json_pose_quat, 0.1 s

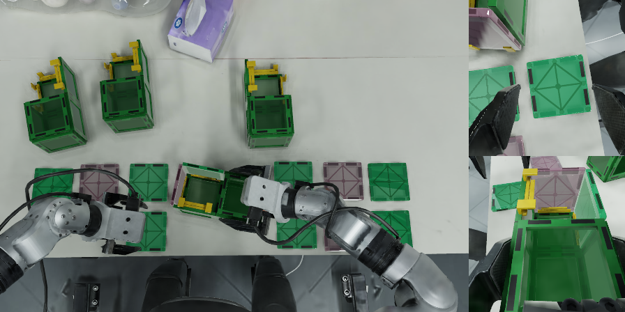R 242 -8 70, 14 87 -48, 99 -15 2, 81. L 182 150 52, 0 -54 -84, -99 10 -6, 67. Camera 123 -20 860, 24 1 -97, 4 -100 0
{"right": {"position": [0.242, -0.008, 0.070], "rotation": [0.327, -0.649, -0.563, -0.393], "gripper": 0.081}, "left": {"position": [0.182, 0.150, 0.052], "rotation": [0.189, 0.638, -0.716, 0.209], "gripper": 0.067}}

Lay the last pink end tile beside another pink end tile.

{"right": {"position": [0.238, -0.012, 0.060], "rotation": [0.326, -0.662, -0.560, -0.377], "gripper": 0.066}, "left": {"position": [0.199, 0.152, 0.069], "rotation": [0.129, 0.526, -0.823, 0.174], "gripper": 0.036}}
